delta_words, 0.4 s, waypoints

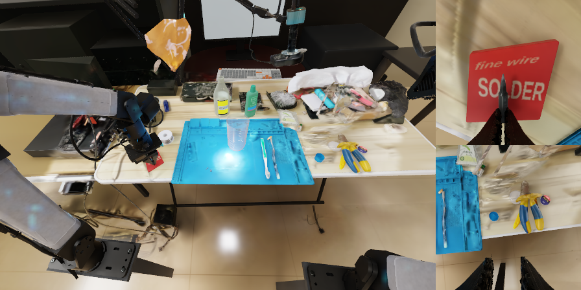R 358 199 270, 6 88 48, 99 0 -12, 23. L -246 487 331, 0 100 -1, 81 1 59, 5. Camera 511, -4 78 63, 100 5 0

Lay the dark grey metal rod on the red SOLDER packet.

R left 11 down 5 away 1 tipnear 1 tipleft 1 open 1 L left 1 down 3 near 1 tipaway 0 close 5
